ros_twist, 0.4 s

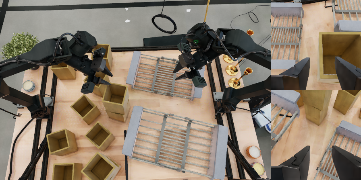R 51 -171 317, -16 61 -77, 97 24 -1, 26. L 45 94 311, -18 -68 -71, -97 25 1, 31. Camera -288 1 1034, 36 -1 -93, -4 -100 0

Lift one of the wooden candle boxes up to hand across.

right_twist: {linear: {x: 0.000, y: 0.000, z: 0.000}, angular: {x: 0.00, y: 0.00, z: 0.00}}
right_gripper: {position: 0.026}
left_twist: {linear: {x: -0.024, y: -0.076, z: -0.093}, angular: {x: 0.00, y: 0.01, z: 0.03}}
left_gripper: {position: 0.019}
